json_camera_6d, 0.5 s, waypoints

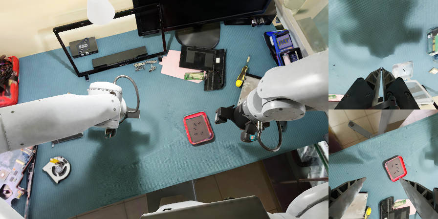R 195 48 731, -21 32 93, -97 -21 -15, 78. L -144 7 805, -1 8 100, -99 -12 0, 1. Camera 824, 0 -29 -96
{"right": {"position": [0.195, 0.048, 0.731], "rotation": [-0.150, 0.925, -0.349, -0.966, -0.211, -0.146], "gripper": 0.078}, "left": {"position": [-0.144, 0.007, 0.805], "rotation": [-0.115, 0.990, -0.079, -0.993, -0.115, -0.003], "gripper": 0.001}}

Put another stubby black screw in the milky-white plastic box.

{"right": {"position": [0.195, 0.048, 0.731], "rotation": [-0.149, 0.926, -0.348, -0.967, -0.210, -0.145], "gripper": 0.078}, "left": {"position": [-0.193, -0.025, 0.811], "rotation": [-0.090, 0.996, -0.014, -0.996, -0.090, -0.022], "gripper": 0.000}}
